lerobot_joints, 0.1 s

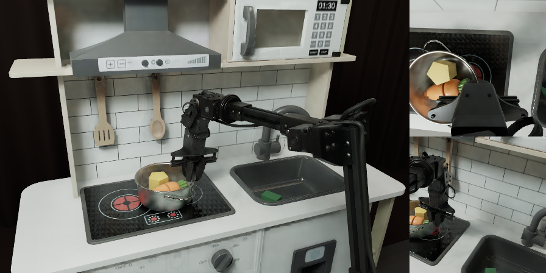R joints 13 16 -11 2 76 12, 375 91 108, 14 7 -99, 0 -100 -7, 7. Camera -212 340 457, 84 -39 -39, -41 -91 3
{"j1.pos": 12.8, "j2.pos": 16.4, "j3.pos": -10.8, "j4.pos": 2.3, "j5.pos": 75.5, "j6.pos": 12.5, "grip.pos": 14}

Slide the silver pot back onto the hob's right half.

{"j1.pos": 8.8, "j2.pos": 15.0, "j3.pos": -8.4, "j4.pos": 4.1, "j5.pos": 74.3, "j6.pos": 8.7, "grip.pos": 3}
